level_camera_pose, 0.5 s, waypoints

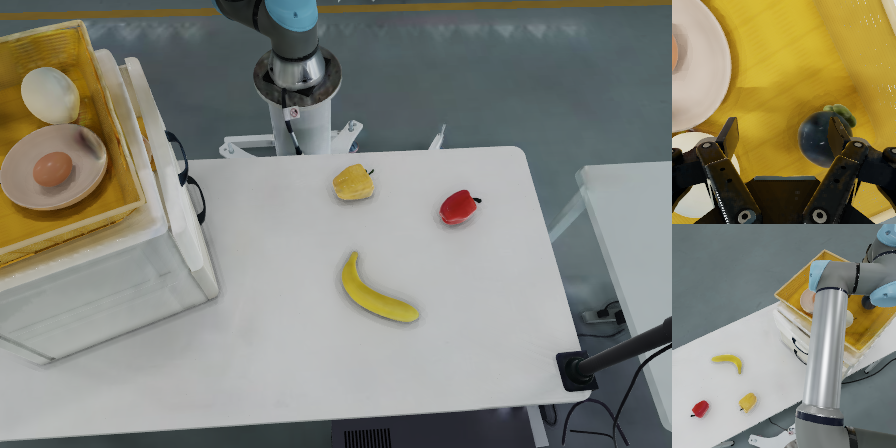R -540 543 481, -6 98 -21, -100 -4 7, 77. Camera 973, 1 88 47, 100 -1 0
R365636370494598479400496507077

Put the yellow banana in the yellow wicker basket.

R422633333505598481407498464077
